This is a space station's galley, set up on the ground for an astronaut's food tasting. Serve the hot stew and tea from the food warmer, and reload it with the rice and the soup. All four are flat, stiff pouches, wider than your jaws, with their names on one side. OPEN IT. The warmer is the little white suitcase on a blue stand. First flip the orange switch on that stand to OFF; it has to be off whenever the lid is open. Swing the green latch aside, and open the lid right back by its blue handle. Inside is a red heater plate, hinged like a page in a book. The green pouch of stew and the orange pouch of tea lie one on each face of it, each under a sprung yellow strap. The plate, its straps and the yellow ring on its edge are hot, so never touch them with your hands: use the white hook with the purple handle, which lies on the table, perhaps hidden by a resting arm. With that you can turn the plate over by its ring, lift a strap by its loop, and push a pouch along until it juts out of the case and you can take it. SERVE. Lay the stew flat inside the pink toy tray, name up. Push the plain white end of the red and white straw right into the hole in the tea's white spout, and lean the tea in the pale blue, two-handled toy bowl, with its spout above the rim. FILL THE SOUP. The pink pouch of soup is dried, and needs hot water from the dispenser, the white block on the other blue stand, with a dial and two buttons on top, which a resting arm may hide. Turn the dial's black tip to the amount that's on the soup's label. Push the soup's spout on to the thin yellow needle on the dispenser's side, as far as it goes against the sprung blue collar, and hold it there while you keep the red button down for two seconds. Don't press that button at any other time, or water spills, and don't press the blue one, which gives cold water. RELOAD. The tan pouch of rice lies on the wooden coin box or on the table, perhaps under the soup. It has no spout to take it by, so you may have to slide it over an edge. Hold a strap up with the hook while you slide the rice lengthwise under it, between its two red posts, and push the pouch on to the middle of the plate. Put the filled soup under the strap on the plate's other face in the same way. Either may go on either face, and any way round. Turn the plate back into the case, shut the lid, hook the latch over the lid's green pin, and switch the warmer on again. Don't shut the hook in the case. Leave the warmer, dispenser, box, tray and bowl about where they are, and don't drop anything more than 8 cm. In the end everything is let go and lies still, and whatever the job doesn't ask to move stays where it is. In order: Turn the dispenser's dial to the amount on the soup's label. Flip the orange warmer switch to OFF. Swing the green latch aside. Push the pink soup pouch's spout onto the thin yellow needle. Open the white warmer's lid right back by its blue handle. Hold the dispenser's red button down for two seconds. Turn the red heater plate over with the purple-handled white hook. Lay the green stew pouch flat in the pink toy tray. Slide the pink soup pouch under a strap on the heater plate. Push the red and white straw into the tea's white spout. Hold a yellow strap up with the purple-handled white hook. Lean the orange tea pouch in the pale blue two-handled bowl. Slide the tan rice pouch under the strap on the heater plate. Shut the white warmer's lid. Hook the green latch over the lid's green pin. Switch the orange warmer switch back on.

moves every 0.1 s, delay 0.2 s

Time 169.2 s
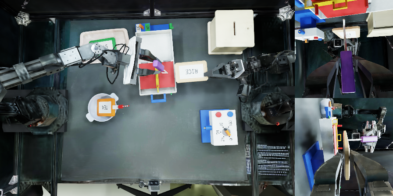C586 R549681284403502476499400497010 L507668291585552490510503599021

hold
hold
L498504499
L496508499
L494511498
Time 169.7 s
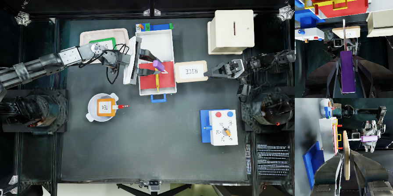C586 R549681284403502475499400498010 L507668291585552490510503599021

L493512498
L494511499
L496508501
L497504502
